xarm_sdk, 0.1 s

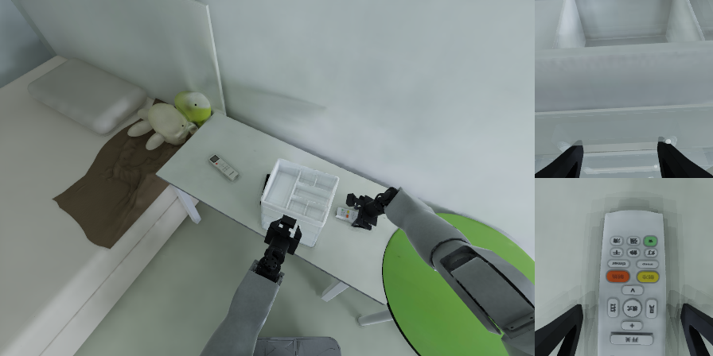R 593 -299 20, 12 35 -93, 95 -32 0, 76. L 505 -17 153, 84 -35 -42, -41 -91 -4, 59. Base. Camera 159 61 998, 53 -1 -85, 0 -100 1
right.set_servo_cartesian([593.1, -299.4, 20.4, -180.0, -22.0, 71.1])
right.set_gripper_position(714)
left.set_servo_cartesian([505.5, -17.2, 152.5, -174.7, -65.1, -28.8])
left.set_gripper_position(558)
base.move(0.0, 0.0, 0.0)

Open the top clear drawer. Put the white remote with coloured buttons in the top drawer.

right.set_servo_cartesian([593.5, -299.2, 20.4, -180.1, -21.9, 71.2])
right.set_gripper_position(721)
left.set_servo_cartesian([506.8, -16.2, 151.7, -174.4, -65.0, -29.1])
left.set_gripper_position(569)
base.move(0.0, 0.1, 0.0)
